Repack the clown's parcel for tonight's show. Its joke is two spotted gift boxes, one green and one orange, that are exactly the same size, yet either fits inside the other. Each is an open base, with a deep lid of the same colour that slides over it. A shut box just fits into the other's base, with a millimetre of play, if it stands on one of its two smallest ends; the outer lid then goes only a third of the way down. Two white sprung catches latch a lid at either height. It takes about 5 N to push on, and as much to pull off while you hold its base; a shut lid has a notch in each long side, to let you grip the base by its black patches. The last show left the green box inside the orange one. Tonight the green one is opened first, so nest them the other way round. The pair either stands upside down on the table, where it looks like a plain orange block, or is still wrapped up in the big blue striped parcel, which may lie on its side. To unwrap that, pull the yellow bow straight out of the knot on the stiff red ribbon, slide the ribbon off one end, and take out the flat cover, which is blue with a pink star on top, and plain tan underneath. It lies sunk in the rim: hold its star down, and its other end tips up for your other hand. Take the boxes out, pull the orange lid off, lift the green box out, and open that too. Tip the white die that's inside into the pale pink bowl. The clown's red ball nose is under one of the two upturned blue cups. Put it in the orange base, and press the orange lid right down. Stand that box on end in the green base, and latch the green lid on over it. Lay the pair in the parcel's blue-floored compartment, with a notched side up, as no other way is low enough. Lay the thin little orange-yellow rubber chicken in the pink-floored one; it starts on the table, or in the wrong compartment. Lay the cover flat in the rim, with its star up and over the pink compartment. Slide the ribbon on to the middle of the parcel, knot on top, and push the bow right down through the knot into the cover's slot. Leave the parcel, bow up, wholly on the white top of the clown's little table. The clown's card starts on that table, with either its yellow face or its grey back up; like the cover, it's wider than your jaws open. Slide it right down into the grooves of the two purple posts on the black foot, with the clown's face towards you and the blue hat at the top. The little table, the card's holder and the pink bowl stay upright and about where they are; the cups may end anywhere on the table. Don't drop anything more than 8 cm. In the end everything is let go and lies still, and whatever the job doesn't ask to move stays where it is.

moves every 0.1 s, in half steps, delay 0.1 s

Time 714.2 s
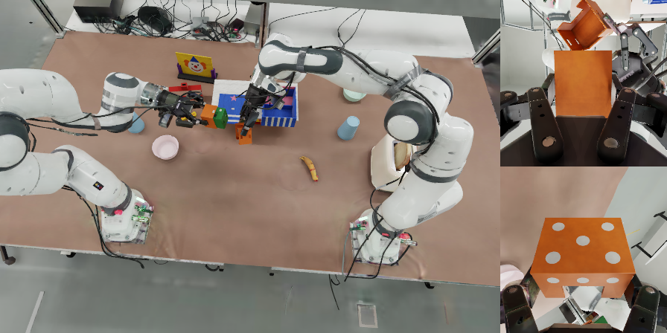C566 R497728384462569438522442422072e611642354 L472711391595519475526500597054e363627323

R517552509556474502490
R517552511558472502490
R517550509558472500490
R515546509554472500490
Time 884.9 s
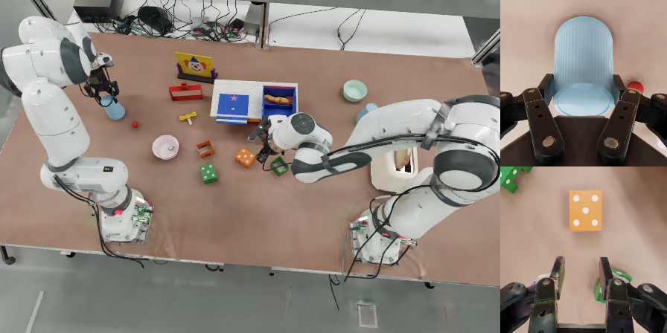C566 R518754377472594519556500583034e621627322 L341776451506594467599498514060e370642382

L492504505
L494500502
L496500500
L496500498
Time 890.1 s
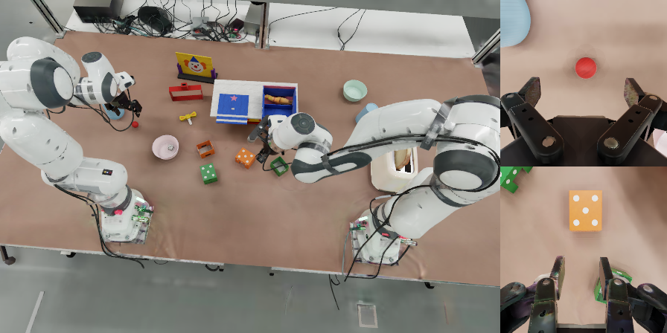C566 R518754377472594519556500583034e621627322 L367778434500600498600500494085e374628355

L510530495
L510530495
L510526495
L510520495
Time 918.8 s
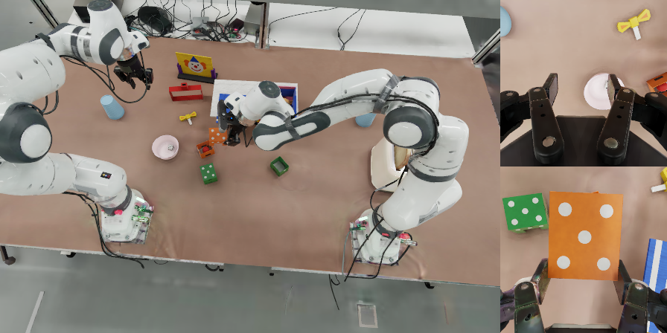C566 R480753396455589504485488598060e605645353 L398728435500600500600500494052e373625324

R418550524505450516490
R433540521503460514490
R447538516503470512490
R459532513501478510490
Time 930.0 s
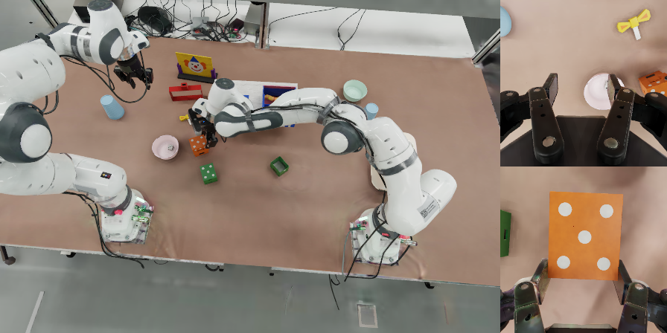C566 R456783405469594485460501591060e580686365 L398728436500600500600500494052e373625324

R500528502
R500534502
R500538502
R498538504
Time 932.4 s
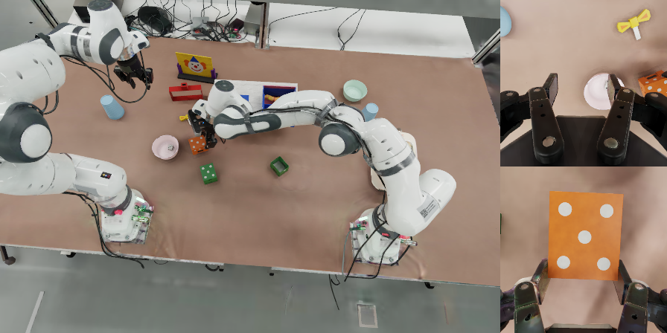C566 R455783406469594486460500592060e579687365 L398728436500600500600500494052e373625324

R602348466524496468490
R594392473520498472490
R606398474522498470490
R618402475526498466490
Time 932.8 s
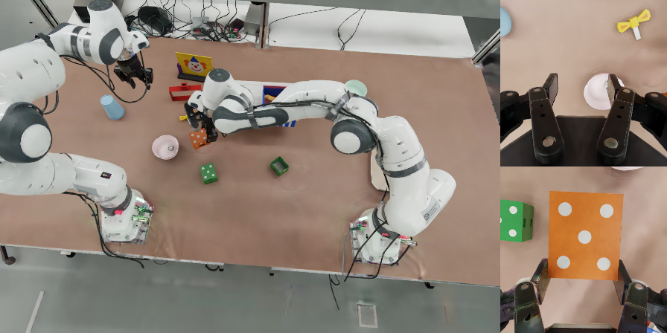C566 R461763402478597493458497591060e583671360 L398728436500600500600500494052e373625324

R630394474529498462490
R642388467535498457490
R616414475527500466490
R622418473529500466490
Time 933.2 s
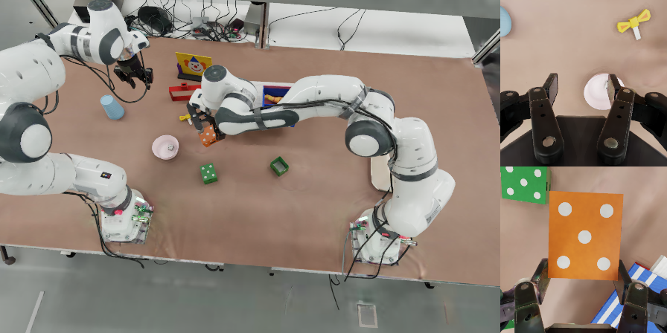C566 R473749398493600504456493590060e587658353 L398728436500600500600500494052e373625324

R623438477529500466490
R627446478531498464490
R621450479529498464490
R623454477529498464490
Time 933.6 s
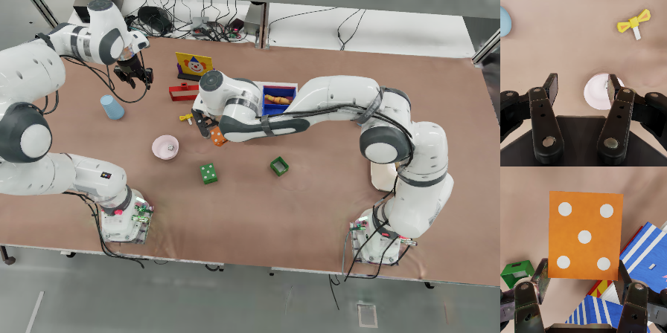C566 R486740394509598516454490588060e591649345 L398728436500600500600500494052e373625324

R625458477529498464490
R615464481528498468490
R619472479529498466490
R623478481531498464490
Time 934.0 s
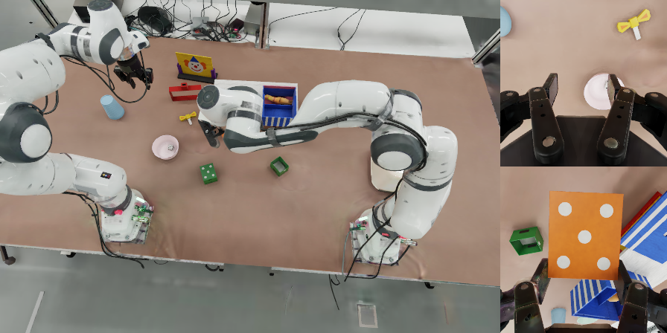C566 R498736390524593527451487586060e594643339 L398728436500600500600500494052e373625324

R613482481528498468490
R613492481527498466490
R617500481529498466490
R611502486528498468490
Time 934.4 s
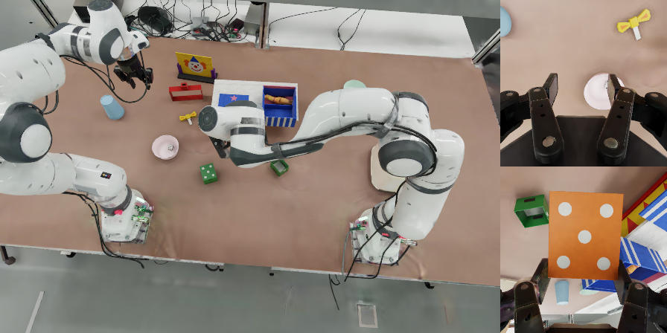C566 R511736386538585537449486585060e596641334 L398728436500600500600500494052e373625324

R609516484528496468490
R609522484528496468490
R611528484527496466490
R588516491522496476490
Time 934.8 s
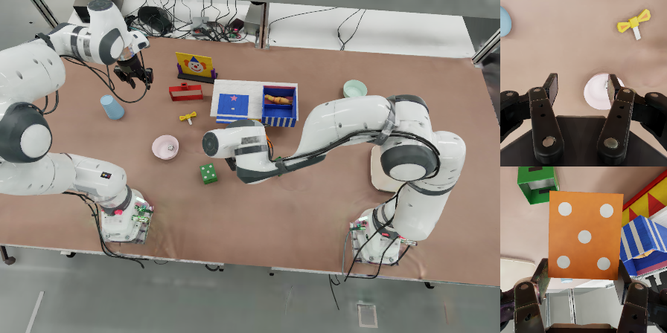C566 R523741382550574545446485583060e595640332 L398728436500600500600500494052e373625324

R582520492520496476490
R580528494520496476490
R586536492522498472490
R572532495520498476490
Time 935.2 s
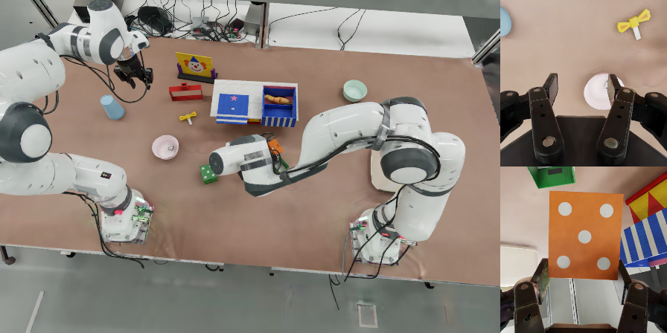C566 R533747379557564551444485582060e594640330 L398728436500600500600500494052e373625324

R558538498517496481490
R544536503515496485490
R538534505513496487490
R535526505511496487490e487514511
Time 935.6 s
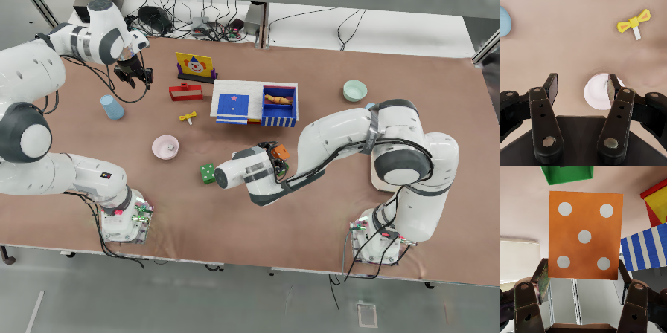C566 R539754377562557554443485581060e591643331 L398728436500600500600500494052e373625324

R527522508509496489490e489512513
R521516508508496493490
R517512509506498496490
R517510509506498496490
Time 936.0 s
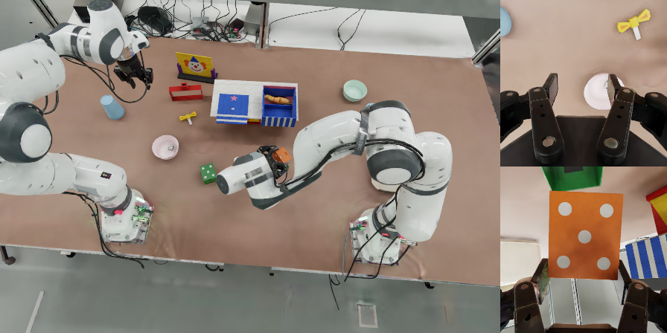C566 R541759377564553556442485580060e588645332 L398728436500600500600500494052e373625324

R515510509504498496490
R513512509504496498490
R511514509
R509510509
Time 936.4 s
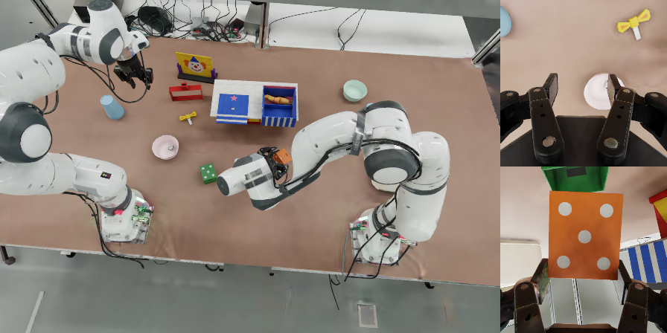C566 R542761377564553556443485580060e587646332 L398728436500600500600500494052e373625324

R509504509
R509500509
R509498509
R509496509
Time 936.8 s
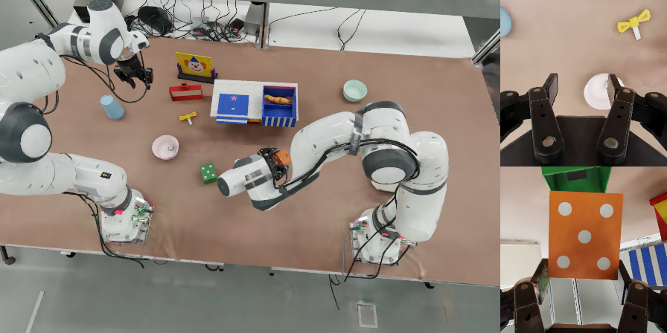C566 R542763377564552556442485580060e587647333 L398728436500600500600500494052e373625324

R509496509
R511498507
R511498507
R510498505
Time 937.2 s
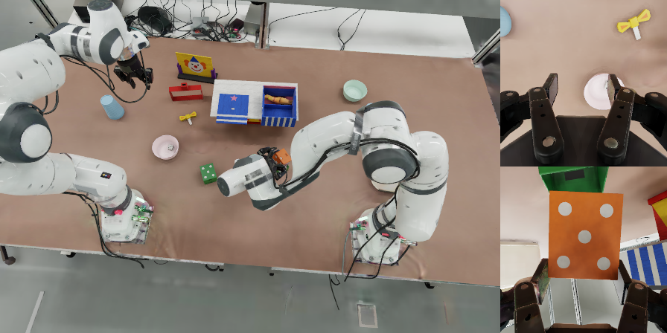C566 R542763378564552556442485580060e587647333 L398728436500600500600500494052e373625324

R510498503
R510498503
R508498503
R508498503
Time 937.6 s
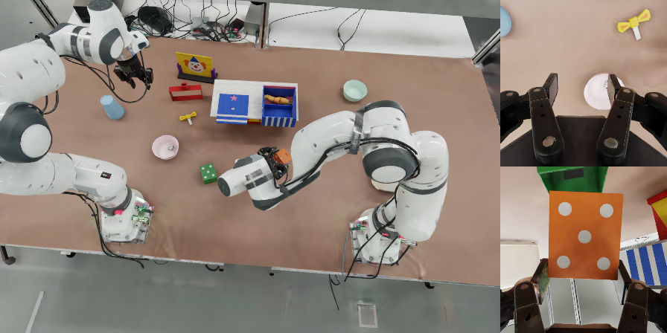C566 R542763378564552557442484580060e587647333 L398728436500600500600500494052e373625324

R506498502
R506498502
R506498502
R506496502
R506496502
R506496502
R504496502
R504496502
R504496502
R504496500
R504496500
R504496500
R502496500
R502494502
R500494502
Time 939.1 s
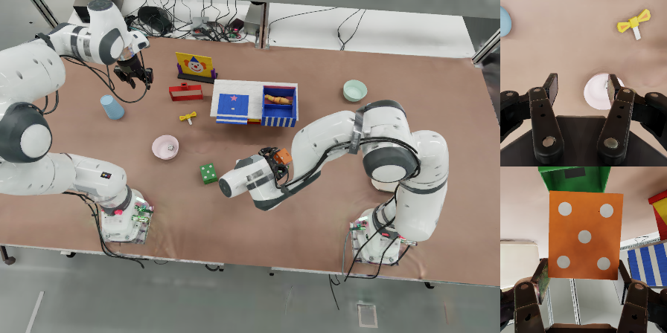C566 R543763378564551557441484579060e587647333 L398728436500600500600500494052e373625324

R500494502
R500494500
R500494500
R500494500
R500494500
R502496500
R502496500
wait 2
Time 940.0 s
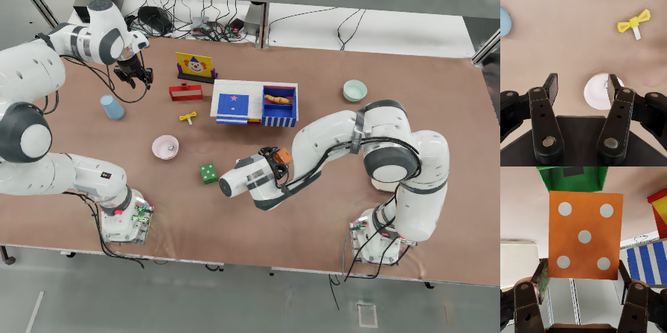C566 R543762378564551558441484579060e587647333 L398728436500600500600500494052e373625324

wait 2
R500508500500502498490
R500514502500502496490
R500520502
R500526502
R498532502
R498538504
R496540504
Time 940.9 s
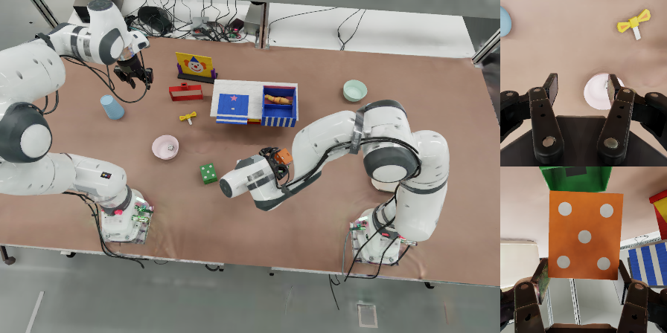C566 R544763378564551558441485579060e587647333 L398728436500600500600500494052e373625324

R494542504
R496540504
R498536504
R504530504
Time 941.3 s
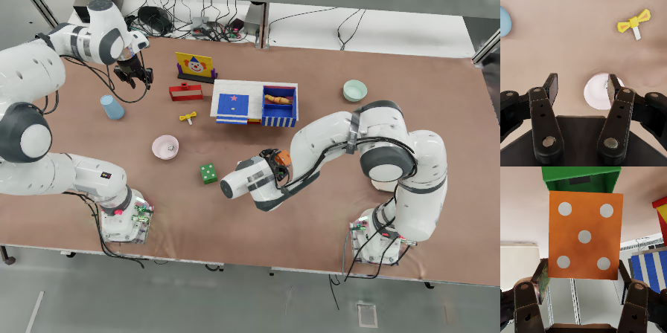C566 R544766378564551557441485579060e586648334 L398728436500600500600500494052e373625324

R508524501
R514520501
R516516501
R516514501500502496490
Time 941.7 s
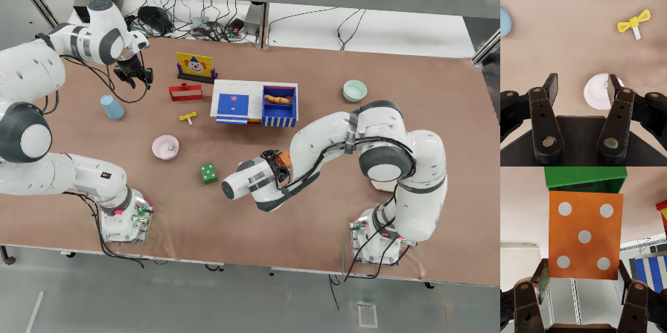C566 R546768378565551557441485580060e586649335 L398728436500600500600500494052e373625324

R516512503
R510510503499502492490
R506510504499502488490
R502510502499502484490
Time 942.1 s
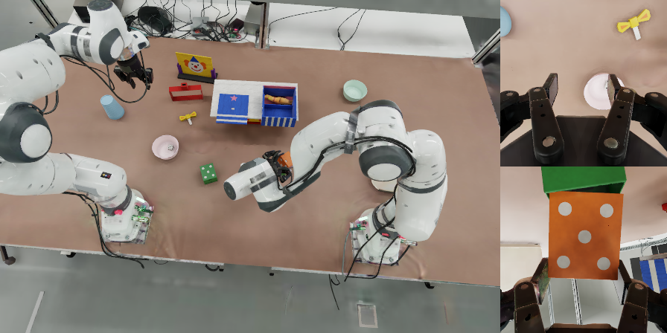C566 R548769377566550557441486580060e586649335 L398728436500600500600500494052e373625324

R500512502496500480490
R494516500496500476490
R488518501494500474490
R484518501496500474490
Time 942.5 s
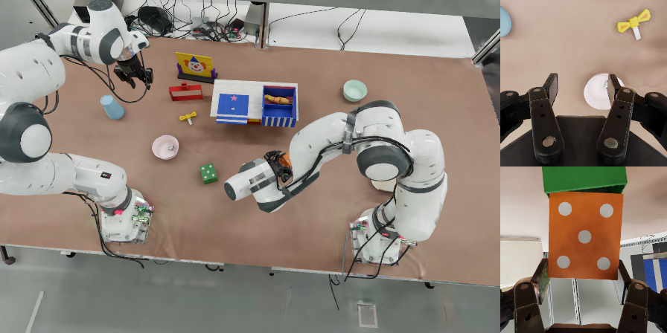C566 R550769378568546556441490580060e585650335 L398728436500600500600500494052e373625324

R482520501496500474490
R484522501496500474490
R484522503496500474490
R484520503496500474490
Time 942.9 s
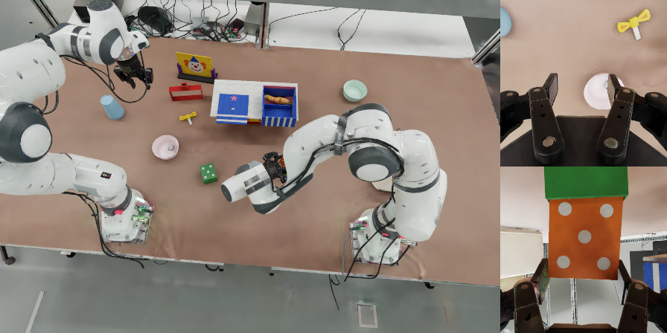C566 R550770377572541556440496580060e581654336 L398728436500600500600500494052e373625324

R484520503496500474490
R484516503496500480490
R484514503499500484490
R486510503499500488490
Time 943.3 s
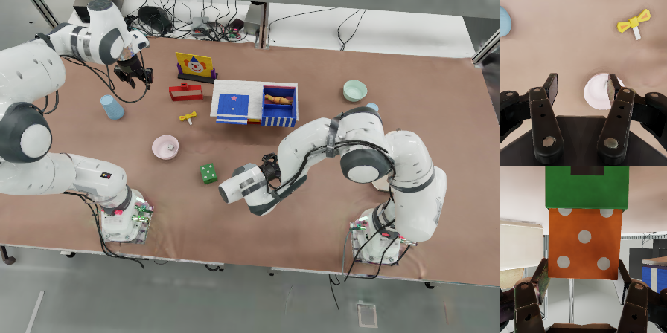C566 R550772377575537555440501580060e578658337 L398728436500600500600500494052e373625324

R486506503499500490490
R486506503499500490490
R488506503499500490490
R488506503499500490490
R488506503499500490490
R488506503499500490490
R488506501499500490490
R488508501499500490490
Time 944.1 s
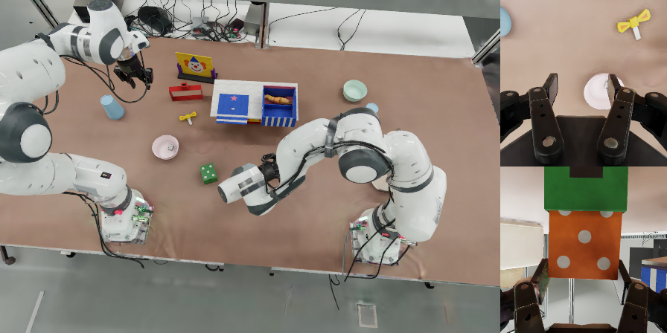C566 R550772378575536555440502580060e577659337 L398728436500600500600500494052e373625324

R488508501499500492490
R490508501500500494490
R490506501498500494490
R490504503
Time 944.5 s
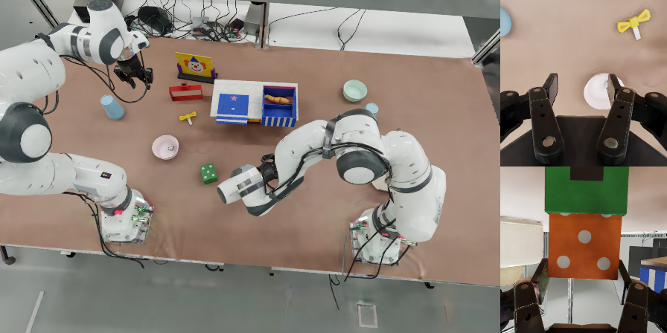C566 R549773377576535555440503580060e576660337 L398728436500600500600500494052e373625324

R490504503
R492504501
R492504501
R492504501
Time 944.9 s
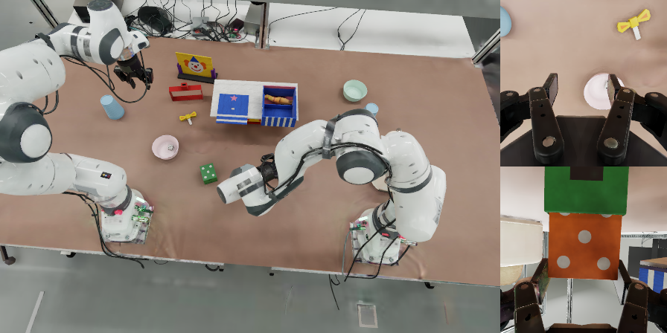C566 R549773378576535555440504580060e576661337 L398728436500600500600500494052e373625324

R494504500
R494504500
R494502500
R494502498
R494502498
R494502498
R494510498
R496520500
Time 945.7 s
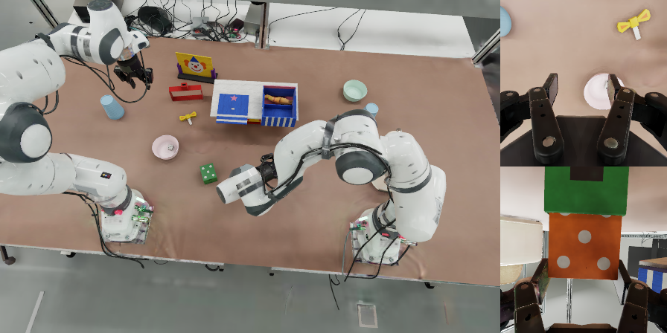C566 R549773378576534555440504580060e575661337 L398728436500600500600500494052e373625324

R498520500
R498520500
R498520500
R496518500
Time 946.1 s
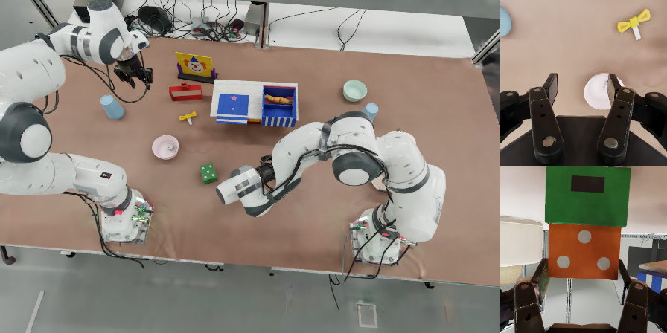C566 R549775378577534555440505580060e574663337 L398728436500600500600500494052e373625324

R496520500
R498522500
R498522502
R498518502
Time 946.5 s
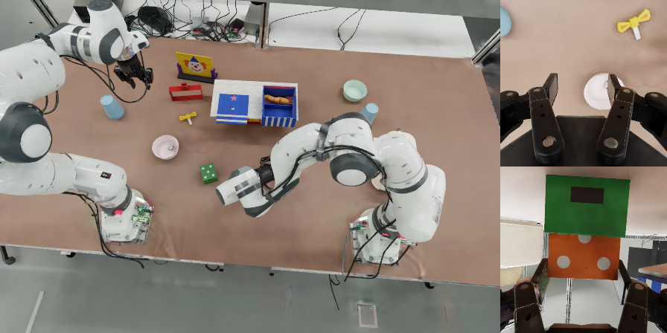C566 R549777377577533555440506580060e573665337 L398728436500600500600500494052e373625324

R496514502
R496510502
R494508502
R496506502
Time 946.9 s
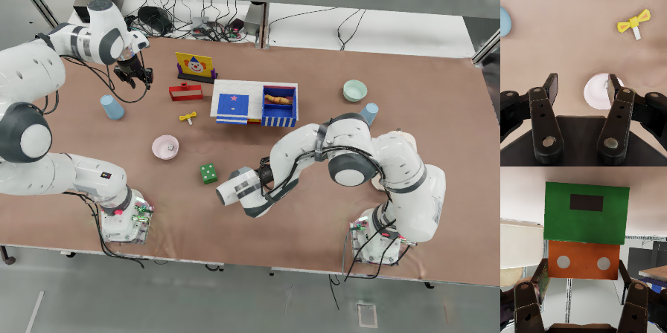C566 R549778377577533554441507580060e573666337 L398728436500600500600500494052e373625324

R496506502
R496506502
R496506502
R496506502
R496506500
R498506500
R498506500
R500504500
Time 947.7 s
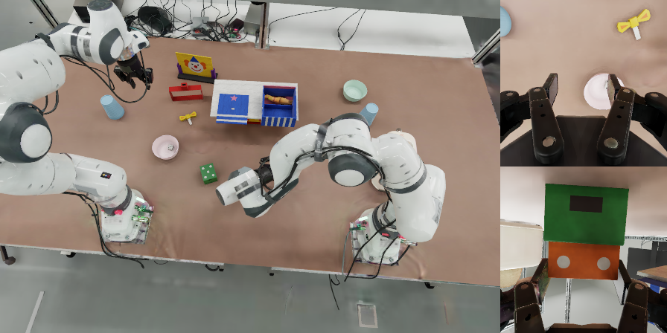C566 R548779378577533555440506580060e572666337 L398728436500600500600500494052e373625324

hold
hold
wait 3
R500502500502500500525
R500502500500500500525
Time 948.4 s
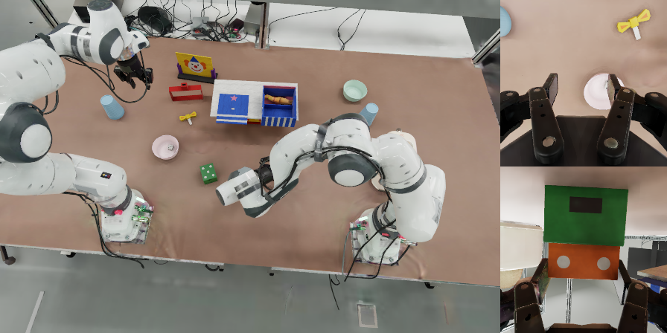C566 R548779378577533555440505580060e572666337 L398728436500600500600500494052e373625324

R500502500500500500525
R500502500500500500519
R500502500500500500507
hold
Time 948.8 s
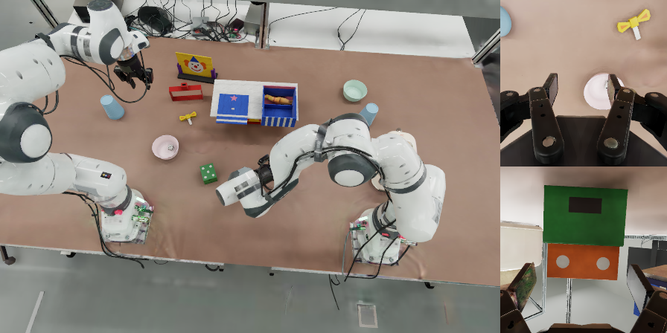C566 R548779378576533555440505580085e572666337 L398728436500600500600500494052e373625324

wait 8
R479486484
R458474469498500502500
R441464464491494513500
R439458461482488521500
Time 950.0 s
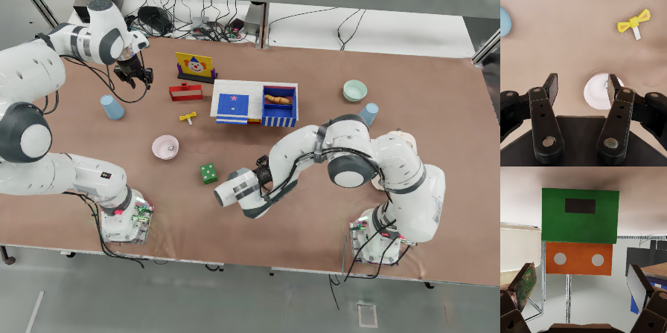C566 R544778377575535556439503579085e572666336 L398728436500600500600500494052e373625324

R452458472474482528500
R465456487469478534500
R484454497467476537500
R498454504467474537500
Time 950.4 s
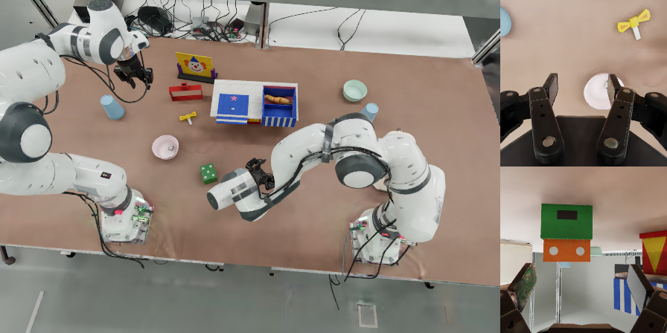C566 R532776372564551558433500574085e576660335 L398728436500600500600500494052e373625324

R504454506467474537500
R504456504469472536500
R502458500469472536500
R502460498471472536500
